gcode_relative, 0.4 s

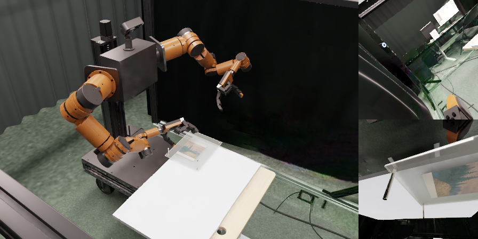R 285 38 30, 58 -12 -81, -70 -59 -41, 131, tips -96 -51 165, -165 -191 134, -141 -214 131, -37 -90 43, -19 -109 35. L 433 510 181, 93 1 -37, 1 -100 0, 151, tips -94 46 167, -183 208 115, -159 232 111, -37 91 43, -19 109 35. Camera 1210 -1358 1351, -46 68 -56, 83 56 0

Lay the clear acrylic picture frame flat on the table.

T1 G91 G1 X0.4 Y-0.1 Z-4.2 A0.0 B0.0 C0.0 S130.0
